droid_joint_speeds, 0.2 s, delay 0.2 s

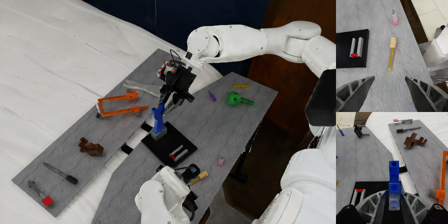R joints -23 -41 19 -93 43 35 48, 467 -51 286, 15 69 -71, 97 -23 -1, 24. L joints 86 -23 -76 -132 -4 25 -72, 276 129 239, 4 -50 -87, -95 24 -18, 50. Camera 108 450 1038, 36 -52 -78, -82 -57 0

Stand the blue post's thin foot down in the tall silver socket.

[0.39, 0.03, -0.49, -0.02, 0.32, -0.16, -0.17, 0.71, 0.00, 0.00, 0.00, 0.00, 0.00, 0.00, 0.00, 0.39]
